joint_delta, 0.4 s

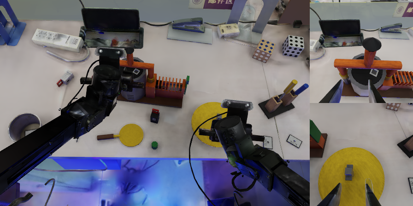R joints 34 65 41 -24 30 29, 300 -213 134, 75 -10 -66, -13 -99 0, 33. L joints -33 91 67 -3 -23 -12, 438 99 208, 88 -12 -46, -13 -99 2, 39. Camera -11 8 840, 47 -2 -88, -2 -100 1

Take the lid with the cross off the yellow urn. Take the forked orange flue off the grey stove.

R507537542459495525499 L497542574451505499499
